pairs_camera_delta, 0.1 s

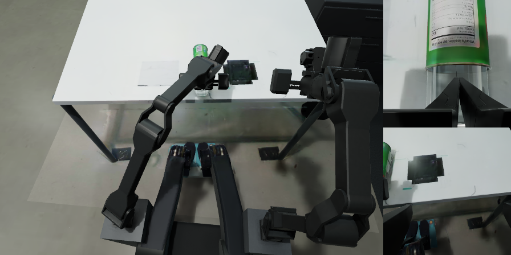R 301 -133 638, 5 -32 95, 100 7 -3, 85. L 43 -176 926, -3 -3 100, 100 0 3, 0. Camera 765, 1 -51 -86

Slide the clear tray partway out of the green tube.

R: position x=+0 y=+0 z=+0 | L: position x=+0 y=+1 z=+8 rotation rx=-0.1 ry=-0.1 rz=+0.1
